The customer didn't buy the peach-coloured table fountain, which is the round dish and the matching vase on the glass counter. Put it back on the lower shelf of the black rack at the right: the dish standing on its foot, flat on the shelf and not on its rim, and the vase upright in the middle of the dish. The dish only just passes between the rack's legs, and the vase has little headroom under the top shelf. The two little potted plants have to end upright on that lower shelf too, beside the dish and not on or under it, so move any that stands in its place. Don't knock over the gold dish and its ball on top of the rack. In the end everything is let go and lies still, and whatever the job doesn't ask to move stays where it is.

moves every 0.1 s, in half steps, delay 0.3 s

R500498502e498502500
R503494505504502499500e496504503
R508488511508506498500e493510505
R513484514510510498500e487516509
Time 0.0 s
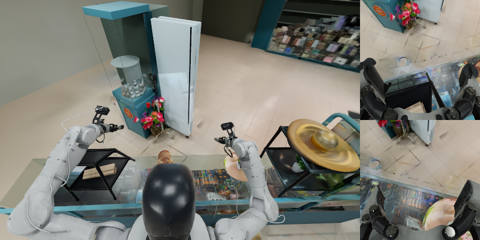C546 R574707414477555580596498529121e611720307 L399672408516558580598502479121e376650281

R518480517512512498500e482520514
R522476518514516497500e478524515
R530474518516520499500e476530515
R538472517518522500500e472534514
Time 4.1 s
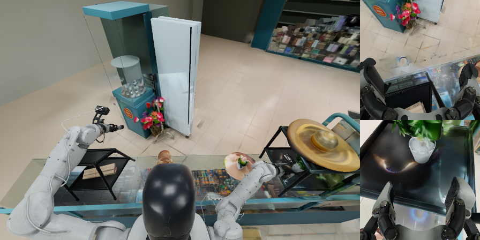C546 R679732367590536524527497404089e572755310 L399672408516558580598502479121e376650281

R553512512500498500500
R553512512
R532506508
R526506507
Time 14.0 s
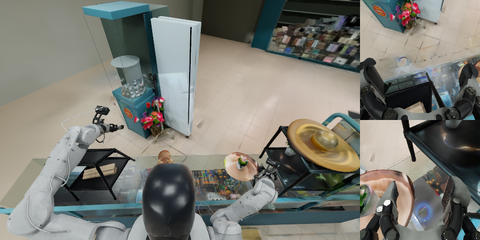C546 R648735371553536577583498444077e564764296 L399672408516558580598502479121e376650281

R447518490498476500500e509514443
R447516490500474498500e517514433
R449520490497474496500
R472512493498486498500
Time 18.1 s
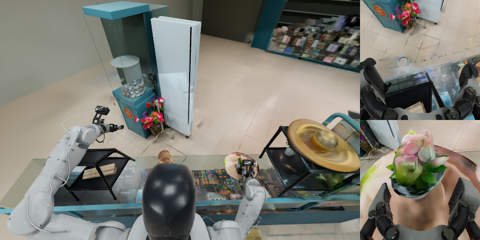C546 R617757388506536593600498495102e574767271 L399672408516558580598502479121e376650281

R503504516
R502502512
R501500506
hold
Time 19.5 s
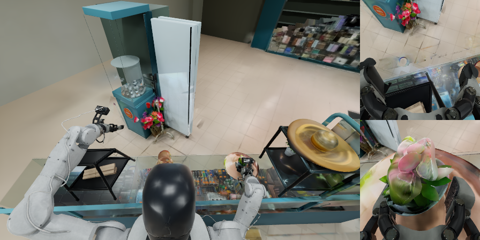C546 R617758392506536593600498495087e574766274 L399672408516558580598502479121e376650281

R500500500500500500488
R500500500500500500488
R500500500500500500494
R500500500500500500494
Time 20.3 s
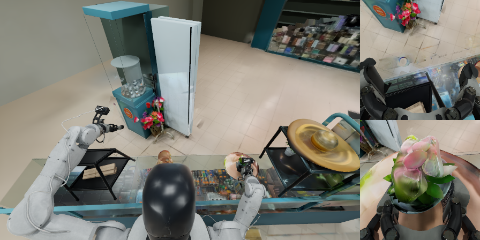C546 R617758392506537593600498495075e575766274 L399672408516558580598502479121e376650281

R581422488502524500500
R589428488502526500500
R591434488502524498500
R593436487502526500500
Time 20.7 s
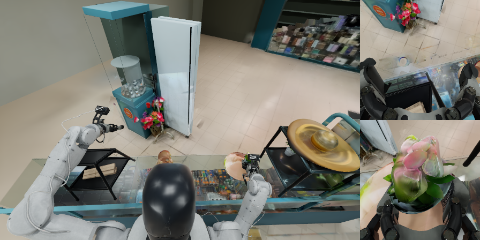C546 R627745391515537592599498485075e580764280 L399672408516558580598502479121e376650281

R590432490502522500500
R586430493502516500500
R552454496502508500500
R516482499
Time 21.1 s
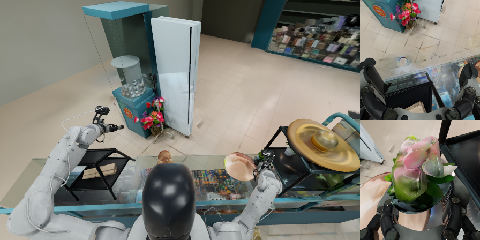C546 R643734388530537588595498469075e587759286 L399672408516558580598502479121e376650281

hold
hold
hold
R511500506500502500500
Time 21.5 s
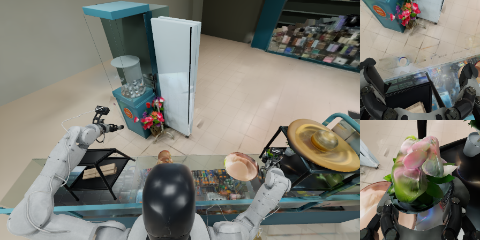C546 R654726387536537586593498462075e593754290 L399672408516558580598502479121e376650281

R523500512500504500500
R536502519502506502500
R542502526502508502500
R546504527500508502500
R544500528500508502500
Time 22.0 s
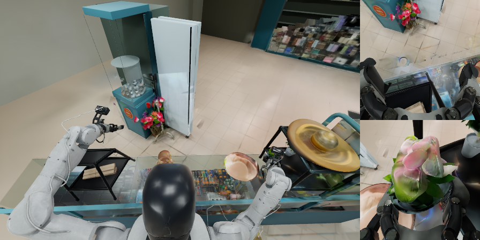C546 R658726389537536585592498461075e595753291 L399672408516558580598502479121e376650281

R546502525500508502500
R546502527500508502500
R548502525500508502500
R546500525502508502500
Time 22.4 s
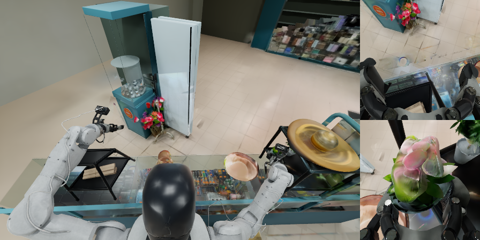C546 R667727395542536583589500455075e598748295 L399672408516558580598502479121e376650281

R544504526502508502500
R542508526500506502500
R526506517
R519508513500504500500
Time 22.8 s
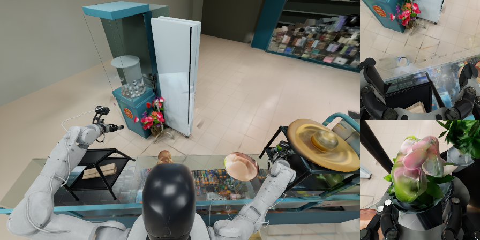C546 R677728400546536581587502450075e601743299 L399672408516558580598502479121e376650281

R519514514
R517518513
R514512509
R510510508
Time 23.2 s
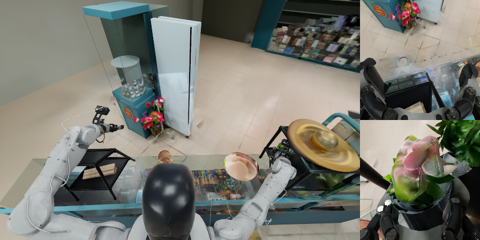C546 R682730404548536580585502448075e602739302 L399672408516558580598502479121e376650281

R507510507
R505510505500502500500
R505510505
R504510507
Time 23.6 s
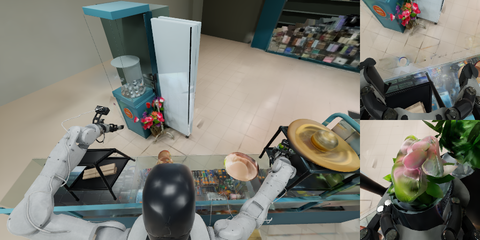C546 R685733406548537579585502447075e603738303 L399672408516558580598502479121e376650281

R501512506
R500506502
hold
hold
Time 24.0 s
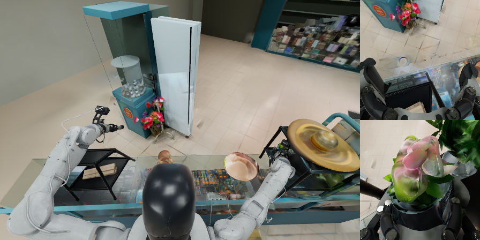C546 R686735406549537579584502446075e603737304 L399672408516558580598502479121e376650281

hold
R500500500500500500522
R500500500500500500522
R500500500500500500515
hold
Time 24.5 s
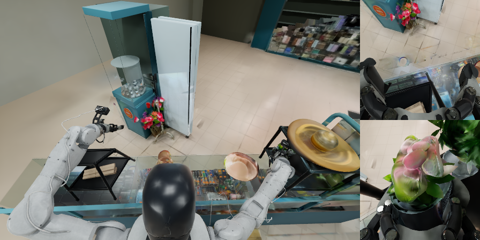C546 R686735407549537579584503446078e603737304 L399672408516558580598502479121e376650281

hold
hold
hold
R494496489
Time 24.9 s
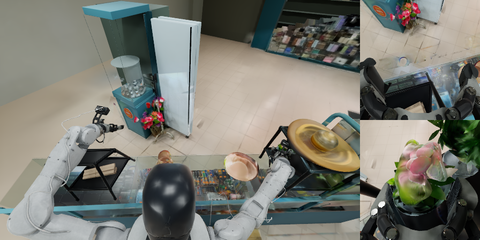C546 R686735407549537579584503446095e603738304 L399672408516558580598502479121e376650281

R485494478
R479492465
R475492456
R474488452500496500500
R474490452500494500500
R474490452500492500500
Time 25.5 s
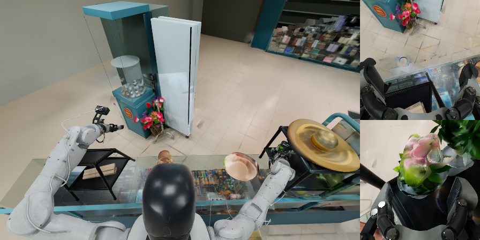C546 R682733402549537579585502447095e601742301 L399672408516558580598502479121e376650281

R473492455500490500500
R474492452500486500500
R474494452500484500500
R478494453500486500500
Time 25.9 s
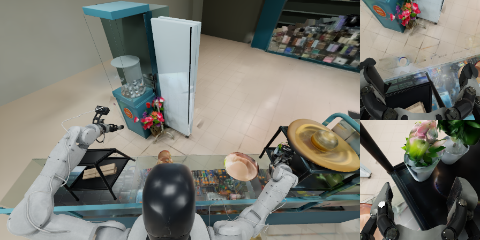C546 R677731392544537582587503451095e600747294 L399672408516558580598502479121e376650281

R480496463500488500500
R486496470500490500500
R493498483
R495500485500496500500
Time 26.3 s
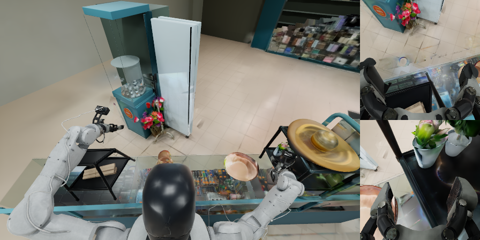C546 R671729384535536586592503462095e599750289 L399672408516558580598502479121e376650281

R491500484500494500500
R493500483500494500500
R491500487e509498474
R493500487500496500500e511498471
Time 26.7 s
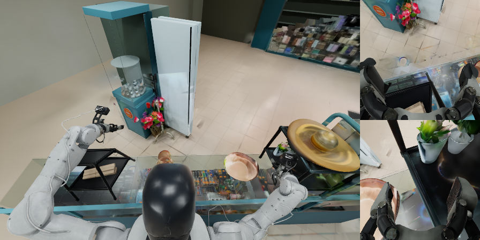C546 R669728380530536588594502467095e599751287 L399672408516558580598502479121e376650281

R493500485498494498500
R495498487
R498498492
Re505498487
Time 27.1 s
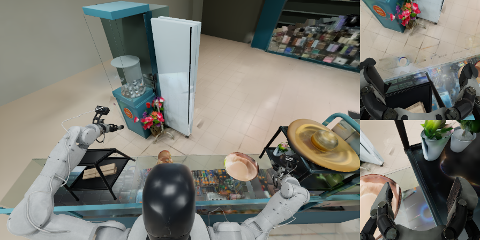C546 R667728377527536589595502470095e600751283 L399672408516558580598502479121e376650281

Re506498489
hold
hold
hold
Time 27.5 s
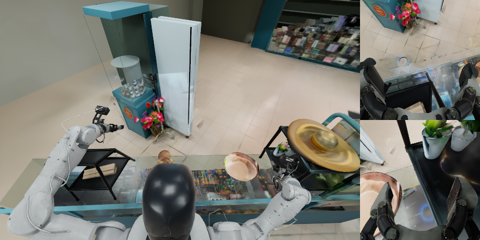C546 R666727376526536590596502471095e601751281 L399672408516558580598502479121e376650281

R496500501500498502500e502500498
R485500505505496503500e500502490
R473498509509494504500e496506480
R460498512512490508500e494508473
R447498513515488511500e495510464
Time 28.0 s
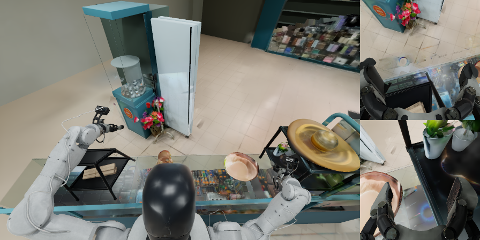C546 R665727376525535590596503472095e601751280 L399672408516558580598502479121e376650281

R437500511515488515500e493510455
R426502507518486519500e491510447
R419502502519484523500e490508439
R418506496516486527500e491504433
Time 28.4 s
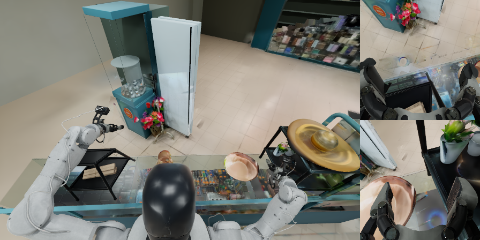C546 R656725379516527595597513480095e600752274 L399672408516558580598502479121e376650281

R420508489515488532500e489498427
R421510483514490538500e488494421
R428516478511492543500e488486419
R435522472507496545500e487480417
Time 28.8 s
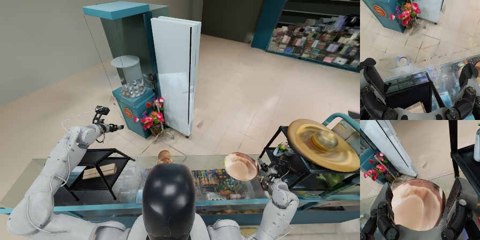C546 R640723379502513599594533494095e598753262 L399672408516558580598502479121e376650281

R447528468503500546500e487472417
R454536464498502549500e488466419
R464544462492506551500e488460421
R471550459487510549500e487454425
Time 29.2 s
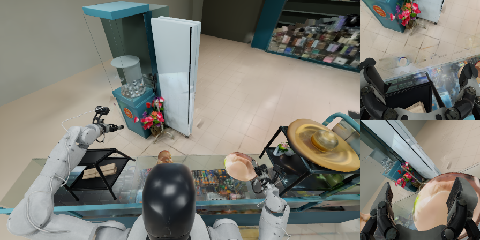C546 R627723375496503600581559502095e596751248 L399672408516558580598502479121e376650281

R475558458485512548500e488450429
R479564457480514545500e489446435
R481568455476514542500e489444443
R480568453477514539500e490446449
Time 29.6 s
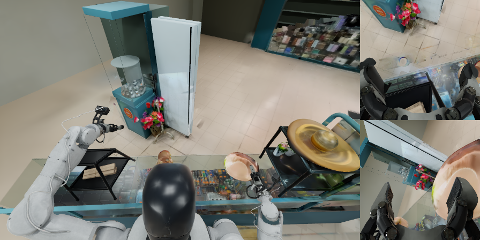C546 R619731367500505600549587496095e593742231 L399672408516558580598502479121e376650281

R485566454476516533500e489448457
R483564456475514529500e493452465
R484554460478512525500e494456473
R487546464481510518500e494464479
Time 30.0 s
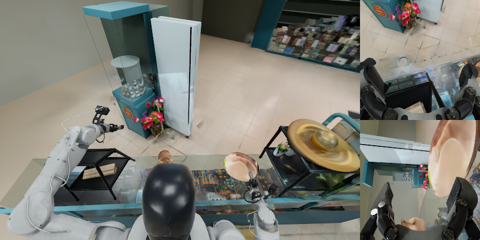C546 R616744358508521597519596478095e591731220 L399672408516558580598502479121e376650281

R488532472486506513500e495474485
R493520483491504508500e496484491
R499510494e499494496
hold
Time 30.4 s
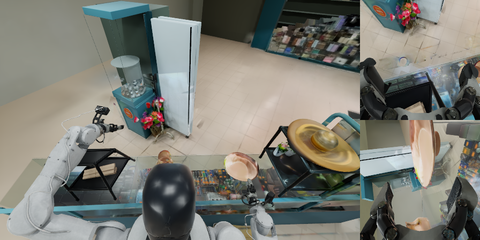C546 R613754351511536593501593464095e590724214 L399672408516558580598502479121e376650281

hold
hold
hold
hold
